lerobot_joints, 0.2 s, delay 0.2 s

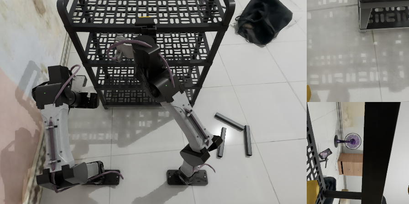R joints 43 97 130 -36 43 -90, 384 -16 553, 100 1 -3, 3 3 100, 86. L joints 12 76 97 -85 6 12, 269 257 300, 45 -1 -89, -3 -100 -1, 94. Camera -117 -35 940, 51 -1 -86, 0 -100 2
{"right_j1.pos": 43.1, "right_j2.pos": 96.6, "right_j3.pos": 130.2, "right_j4.pos": -35.8, "right_j5.pos": 42.6, "right_j6.pos": -90.4, "right_grip.pos": 91, "left_j1.pos": 11.8, "left_j2.pos": 76.1, "left_j3.pos": 97.3, "left_j4.pos": -84.8, "left_j5.pos": 6.0, "left_j6.pos": 12.2, "left_grip.pos": 100}

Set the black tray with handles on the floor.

{"right_j1.pos": 40.6, "right_j2.pos": 100.2, "right_j3.pos": 135.9, "right_j4.pos": -36.6, "right_j5.pos": 39.2, "right_j6.pos": -90.7, "right_grip.pos": 90, "left_j1.pos": 11.8, "left_j2.pos": 76.1, "left_j3.pos": 97.3, "left_j4.pos": -84.8, "left_j5.pos": 6.0, "left_j6.pos": 12.2, "left_grip.pos": 100}
